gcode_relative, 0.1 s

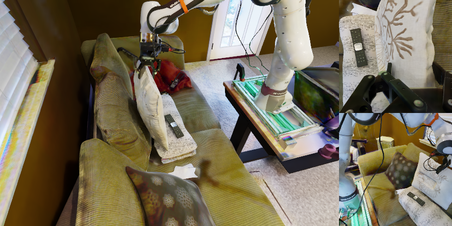R 665 -174 507, 19 34 -92, 98 3 22, 71. Camera 756 655 1065, -18 -69 -70, -97 25 0

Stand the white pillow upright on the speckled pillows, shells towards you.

G91 G1 X0.1 Y-0.4 Z0.2 A0.0 B0.0 C0.0 S32.6
